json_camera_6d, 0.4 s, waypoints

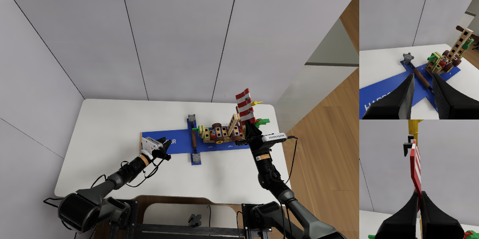R 280 15 837, -21 -90 37, 97 -15 18, 3. L -61 99 943, 63 -49 60, 77 31 -55, 26. Camera 1089, 0 -48 -88
{"right": {"position": [0.280, 0.015, 0.837], "rotation": [0.108, -0.403, -0.909, 0.971, -0.153, 0.183], "gripper": 0.003}, "left": {"position": [-0.061, 0.099, 0.943], "rotation": [-0.087, -0.811, -0.578, 0.773, 0.311, -0.553], "gripper": 0.026}}

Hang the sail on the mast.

{"right": {"position": [0.319, 0.043, 0.936], "rotation": [-0.006, -0.618, -0.786, 0.999, -0.034, 0.019], "gripper": 0.000}, "left": {"position": [-0.061, 0.099, 0.943], "rotation": [-0.087, -0.811, -0.578, 0.773, 0.312, -0.553], "gripper": 0.027}}
